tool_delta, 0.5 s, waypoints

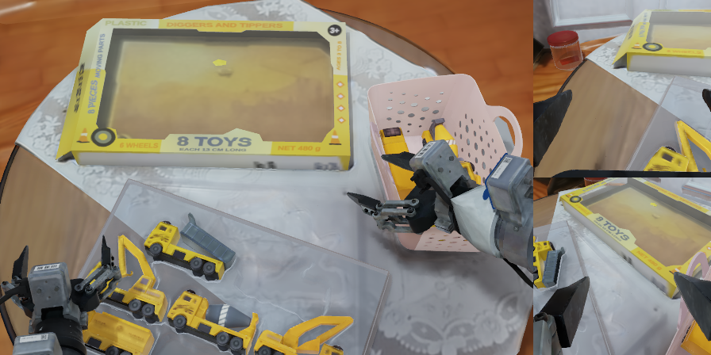R 132 719 420, -61 53 59, 67 -6 74, 71. L -275 813 372, -16 29 94, 99 3 16, 101. Camera 931, 0 86 50, 100 0 0

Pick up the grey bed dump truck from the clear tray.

R499453556510486492490
